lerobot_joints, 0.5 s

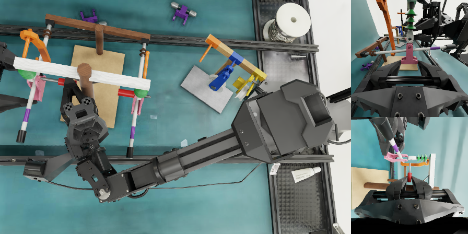R joints 21 37 -6 -84 85 32, 15 62 171, 92 39 -11, 11 4 99, 12. L joints 26 14 75 34 -83 -1, 34 143 101, -13 -99 -8, -99 13 1, 53. Camera -171 -3 758, 22 -22 -95, -3 -97 22
{"right_j1.pos": 21.2, "right_j2.pos": 36.8, "right_j3.pos": -6.3, "right_j4.pos": -84.2, "right_j5.pos": 85.2, "right_j6.pos": 31.6, "right_grip.pos": 15, "left_j1.pos": 26.2, "left_j2.pos": 13.6, "left_j3.pos": 75.0, "left_j4.pos": 34.2, "left_j5.pos": -82.9, "left_j6.pos": -1.2, "left_grip.pos": 66}

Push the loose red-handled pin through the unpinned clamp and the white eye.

{"right_j1.pos": 21.0, "right_j2.pos": 37.0, "right_j3.pos": -7.0, "right_j4.pos": -84.3, "right_j5.pos": 85.2, "right_j6.pos": 31.4, "right_grip.pos": 0, "left_j1.pos": 25.8, "left_j2.pos": 7.1, "left_j3.pos": 75.2, "left_j4.pos": 34.3, "left_j5.pos": -77.5, "left_j6.pos": -4.7, "left_grip.pos": 51}
